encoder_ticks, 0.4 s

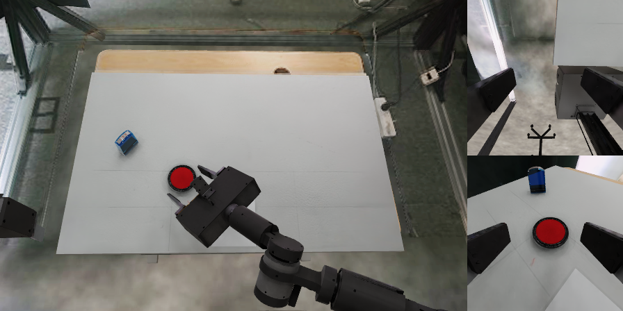R joints 136 -105 11 55 10 -34 -138, 496 97 56, 56 59 -58, 72 -69 -2, 86. L joints -120 -77 111 -115 -32 136 -38, 372 412 138, -1 -2 -100, 2 -100 2, 86. Camera 251 28 784, 40 -4 -92, -2 -100 4
3594,856,2171,2672,2163,1658,479,86,683,1166,3312,741,1680,3592,1614,86

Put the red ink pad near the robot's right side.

3620,798,2142,2500,2213,1765,470,86,683,1166,3312,741,1680,3592,1614,86
